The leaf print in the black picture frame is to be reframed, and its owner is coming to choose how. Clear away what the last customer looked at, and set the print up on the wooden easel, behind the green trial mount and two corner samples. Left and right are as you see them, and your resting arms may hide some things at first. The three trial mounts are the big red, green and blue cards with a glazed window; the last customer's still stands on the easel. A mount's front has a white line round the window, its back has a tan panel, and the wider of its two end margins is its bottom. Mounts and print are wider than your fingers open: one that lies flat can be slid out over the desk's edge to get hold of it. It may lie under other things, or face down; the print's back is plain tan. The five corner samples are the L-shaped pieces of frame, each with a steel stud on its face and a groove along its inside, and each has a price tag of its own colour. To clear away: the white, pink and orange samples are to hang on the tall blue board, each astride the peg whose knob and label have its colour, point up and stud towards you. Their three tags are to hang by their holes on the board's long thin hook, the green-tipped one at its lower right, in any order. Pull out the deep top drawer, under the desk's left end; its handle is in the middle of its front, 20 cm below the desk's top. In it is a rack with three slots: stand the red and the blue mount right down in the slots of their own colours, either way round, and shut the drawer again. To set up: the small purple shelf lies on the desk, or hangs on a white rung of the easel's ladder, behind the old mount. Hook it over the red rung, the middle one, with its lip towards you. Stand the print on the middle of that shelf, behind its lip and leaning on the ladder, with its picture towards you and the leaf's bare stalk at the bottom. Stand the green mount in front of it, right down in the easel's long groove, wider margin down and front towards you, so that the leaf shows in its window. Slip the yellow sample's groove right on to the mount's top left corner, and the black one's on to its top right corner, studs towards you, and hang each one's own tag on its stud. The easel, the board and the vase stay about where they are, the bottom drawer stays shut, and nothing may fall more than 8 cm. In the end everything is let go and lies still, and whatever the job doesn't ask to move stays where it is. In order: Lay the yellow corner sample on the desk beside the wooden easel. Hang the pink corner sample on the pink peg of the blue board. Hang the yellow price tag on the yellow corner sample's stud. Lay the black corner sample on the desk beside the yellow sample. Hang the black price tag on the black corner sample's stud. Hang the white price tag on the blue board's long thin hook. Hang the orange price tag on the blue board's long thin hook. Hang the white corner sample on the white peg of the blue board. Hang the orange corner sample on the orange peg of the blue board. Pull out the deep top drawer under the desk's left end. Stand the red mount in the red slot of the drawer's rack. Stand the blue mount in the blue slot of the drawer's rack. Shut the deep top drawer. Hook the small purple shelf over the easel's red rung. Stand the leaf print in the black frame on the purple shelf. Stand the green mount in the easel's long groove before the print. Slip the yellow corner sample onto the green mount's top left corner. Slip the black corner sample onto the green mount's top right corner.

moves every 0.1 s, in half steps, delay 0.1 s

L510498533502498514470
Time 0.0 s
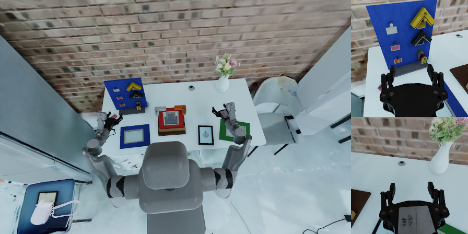C562 R567754406472528592596499529070e565779282 L401752392519527594598500481070e416778272

L519496566505496531470
L538490586508498538480
L544488590510496542495
L553486590510496546500
L556486591510496548500
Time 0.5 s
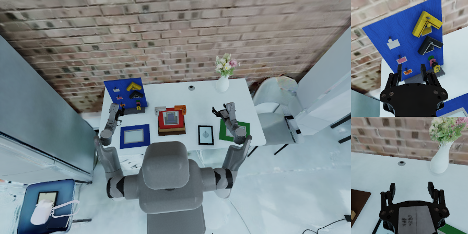C562 R567754406472528592596499529070e565779282 L407751412502525597593535489041e414777282

L554488586510496546500
L553492579509496544500
L546490569509496540500
L543492562507496536500
L527496536505498520500
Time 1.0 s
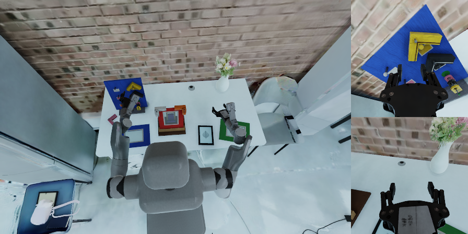C562 R567754406472528592596499529070e565779282 L417748430488515598573568498041e412775295

L516500512
hold
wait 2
L499500518
L496502530
L497502532
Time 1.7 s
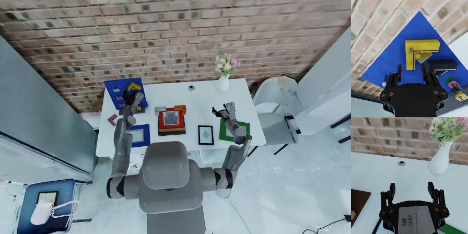C562 R567754406472528592596499529070e565779282 L419748434488514598571570498041e412774299

L498502525
L500502520
L500502515
L499502513
L499502513
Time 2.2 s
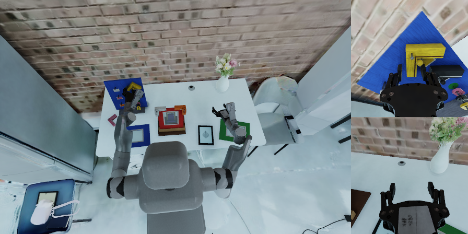C562 R567754406472528592596499529070e565779282 L418749440488514598571570498041e413772303

L500500515
L500500515
L500500511
L502500504497500499460
L503500501499500498460
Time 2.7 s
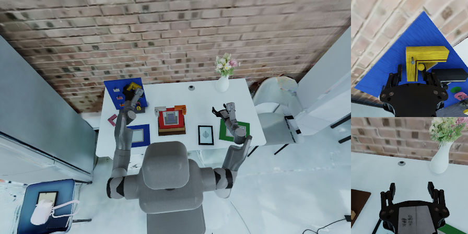C562 R567754406472528592596499529070e565779282 L417750442488515598572570498028e414772305

L502498499500502500472
L502498499500502500479
L499500498500500500479
L500500500500500500479
hold
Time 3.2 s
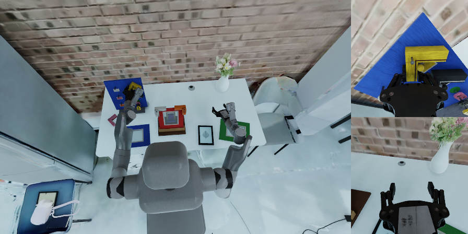C562 R567754406472528592596499529070e565779282 L418749442489515598572570498021e414772306

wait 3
L498492501
L499484503
L500484489
L501486478
L501496469
L500500470
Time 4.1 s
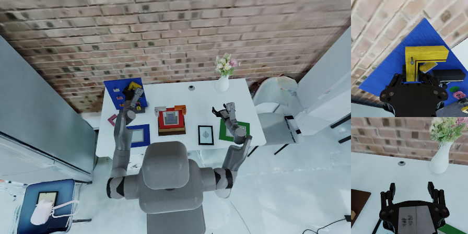C562 R567754406472528592596499529070e565779282 L419747439489515598572569497021e413772304

L501498469
L501496469
L501496469
L499496468
L511518460488512508490
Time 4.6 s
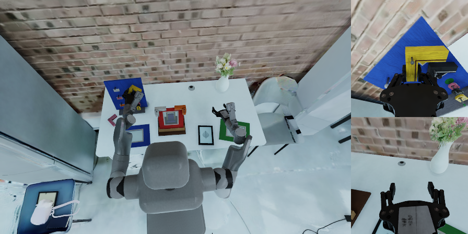C562 R567754406472528592596499529070e565779282 L419746432489515598572569497021e411773299

L521538453478524514490
L523552453473530519490
L525558454469532518490
L529564448463534521490
L531562442462536523490
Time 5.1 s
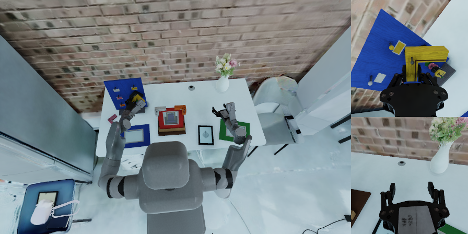C562 R567754406472528592596499529070e565779282 L426758421510538592559572464021e397768293

L531558431460538522490
L527556424458538523490
L530556416458536523490
L537560411457534521490
L551564414456532524490
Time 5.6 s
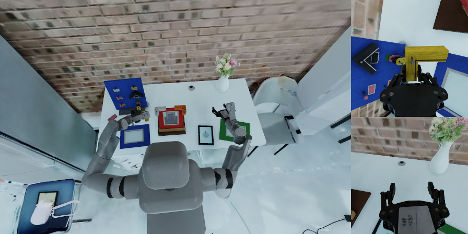C562 R567754406472528592596499529070e565779282 L437777398527576559523555420021e382753297

L560566418457530526490e485448564
L568564421455526527490e491428587
L564562423455524531490
L562554433462524532490
L554548439466522533490
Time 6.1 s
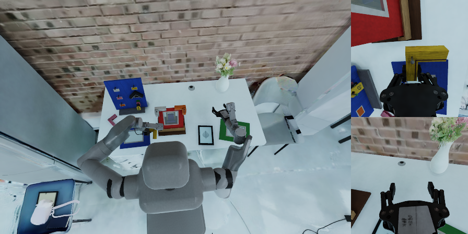C562 R567754406472528592596499529070e565779282 L454794376516597517493519402022e382738315

L543542448474518529490
L534538458478516525490
L521540478487508515490
L506544495497504508490
L499530498e509492509
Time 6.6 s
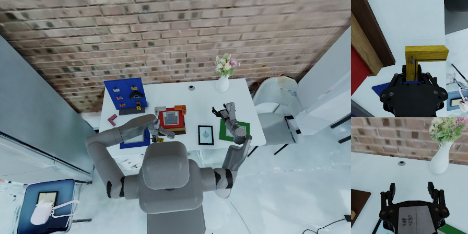C562 R567754406472528592596499529070e565779282 L462805368500600501481501402022e392727332

L499512494e503486507
L496498506
hold
hold
hold
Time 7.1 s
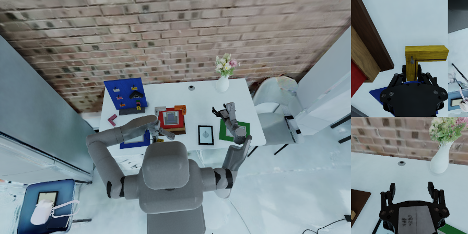C562 R567754406472528592596499529070e565779282 L462806367500600500481500402022e392725333

hold
L500506500
L500510500
L501510497
L501512497e504480509
L500514500e505476511
L500500500500500500490
L500500500
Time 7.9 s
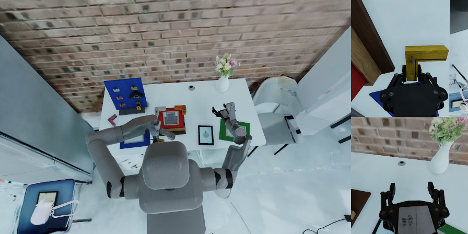C562 R567754406472528592596499529070e565779282 L462808367501600500481500402022e393723334

L500500500
hold
L499500498500500500514
L499500498500500500514
L498500501500500500511
hold
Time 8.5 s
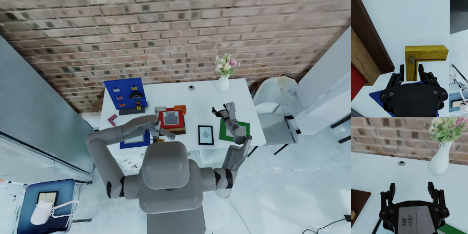C562 R567754406472528592596499529070e565779282 L462808367501600500481500402033e393723334

hold
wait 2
L499480498
L499460498
L501448502
L500448504e499444507
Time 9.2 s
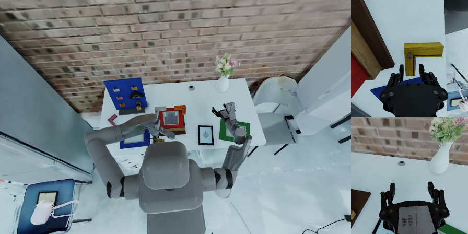C562 R567754406472528592596499529070e565779282 L462802367501600500481500402033e391719333

L458468528504508498500e475440487
L411488560509518500500
L381506566504518500506
L377512564502518499506
L372512562501518502500
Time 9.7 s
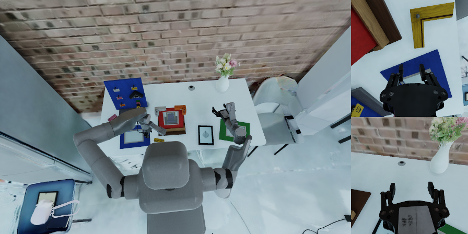C562 R567754406472528592596499529070e565779282 L447798377503600502467503406036e385710329

L371508560501518502500e475476474
L371504555501520502500e481476478
L367500555501520502500
L366496549501518502500
L365492545499518503500
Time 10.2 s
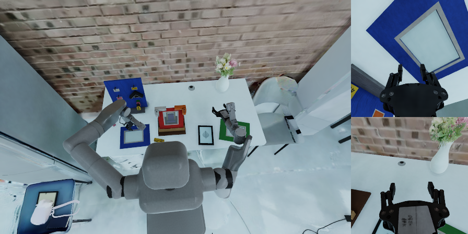C562 R567754406472528592596499529070e565779282 L412800392504600502446504416039e379707323

L365488541498520505500
L364484539498520505500
L373494530498520505500
L378506526498518505500
L431510511499508503500
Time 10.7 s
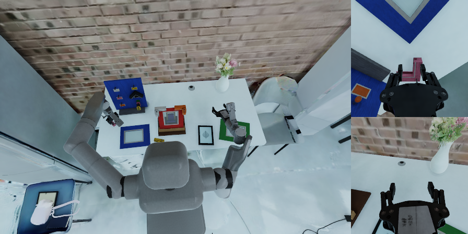C562 R567754406472528592596499529070e565779282 L379797401501600500430501429039e380708324

L477506504
L503504501
hold
hold
hold
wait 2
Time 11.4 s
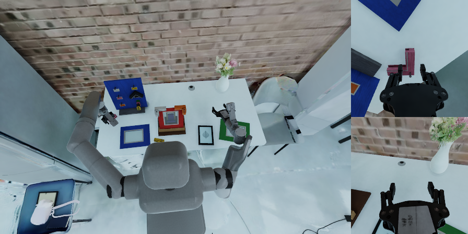C562 R567754406472528592596499529070e565779282 L376798402500600500430500428039e382709326

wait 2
L501516502
L499528503
L500532500
L499522498
L499518498
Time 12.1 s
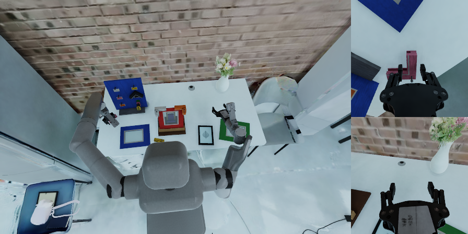C562 R567754406472528592596499529070e565779282 L376803402500600501430501428039e383711328

L499516498
L501516497
L499514498
L499514498
L498514496e507498506
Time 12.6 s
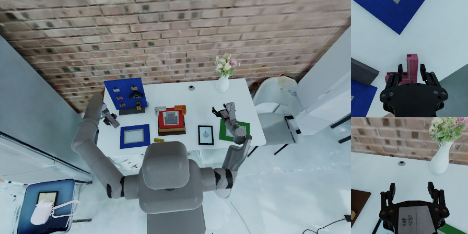C562 R567754406472528592596499529070e565779282 L376806403500600501430501428039e384713328

L500512496e505496506
L496502500499500503461
L499498503500500500461
L501498502500500500473
L499498498500500500479
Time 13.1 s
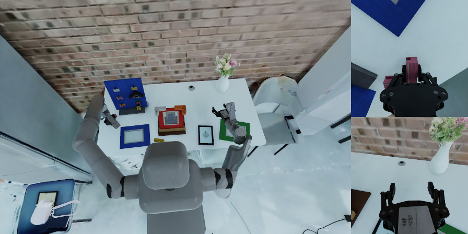C562 R567754406472528592596499529070e565779282 L376808402500600500430500428022e385713329

L499498498500500500479
L497498499500500500479
L496498500
L497498499
hold
hold
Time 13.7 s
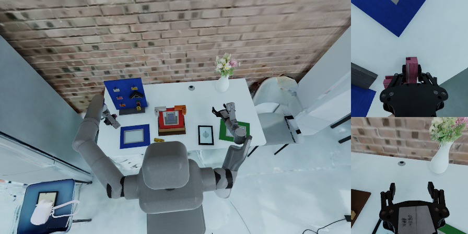C562 R567754406472528592596499529070e565779282 L376808402500600500430500428022e385712329

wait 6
L500488500
L500476500
L499470503
L501470502
L501472502
L501470502
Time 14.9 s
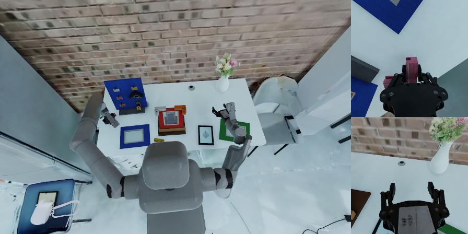C562 R567754406472528592596499529070e565779282 L376802402500600500430500428022e383709327

L489478514508510512490
L474484525516520526490
L470486526519528533490
L467484528521530537490
L468482527522532539490
